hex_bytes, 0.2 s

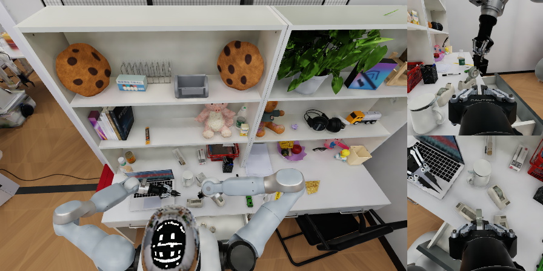R 10 1124 483, -14 96 26, 81 -4 59, 15. L -135 1128 489, 96 26 -8, -8 0 -100, 11. Camera 1288, 1 75 66, 100 -2 0

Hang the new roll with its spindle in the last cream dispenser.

8017EE83888A7D1652FFF800800800800800800E75
